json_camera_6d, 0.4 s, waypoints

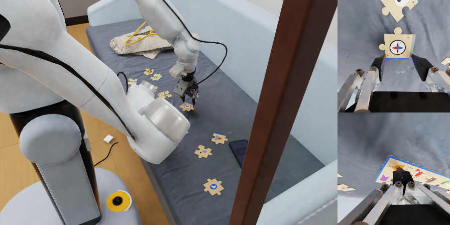R -7 88 1157, 31 44 85, -78 -39 49, 0. L 90 -44 1262, 8 70 71, -81 -37 46, 52. Camera 823, -1 -77 -64
{"right": {"position": [-0.007, 0.088, 1.157], "rotation": [-0.546, 0.809, -0.218, -0.779, -0.394, 0.488], "gripper": 0.000}, "left": {"position": [0.090, -0.044, 1.262], "rotation": [-0.587, 0.610, -0.532, -0.805, -0.372, 0.462], "gripper": 0.052}}

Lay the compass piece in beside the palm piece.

{"right": {"position": [-0.007, 0.088, 1.157], "rotation": [-0.545, 0.809, -0.222, -0.780, -0.391, 0.489], "gripper": 0.000}, "left": {"position": [0.073, -0.081, 1.304], "rotation": [-0.721, 0.540, -0.435, -0.685, -0.458, 0.566], "gripper": 0.041}}
